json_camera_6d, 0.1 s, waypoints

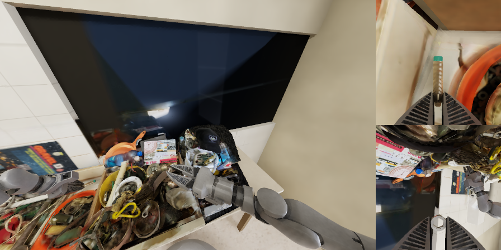R -68 194 453, -90 -14 40, -41 54 -74, 23. L -655 378 661, -4 53 85, 49 75 -45, 13. Base. Camera 711, 0 -86 -50
{"right": {"position": [-0.068, 0.194, 0.453], "rotation": [0.112, 0.832, 0.544, -0.414, 0.537, -0.735], "gripper": 0.023}, "left": {"position": [-0.655, 0.378, 0.661], "rotation": [0.873, -0.392, 0.289, 0.486, 0.751, -0.447], "gripper": 0.013}, "base": [0.000, 0.000, 0.000]}

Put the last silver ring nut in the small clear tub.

{"right": {"position": [-0.068, 0.195, 0.452], "rotation": [0.111, 0.835, 0.539, -0.416, 0.532, -0.738], "gripper": 0.018}, "left": {"position": [-0.666, 0.378, 0.655], "rotation": [0.849, -0.406, 0.337, 0.526, 0.703, -0.478], "gripper": 0.000}, "base": [0.000, 0.000, 0.000]}
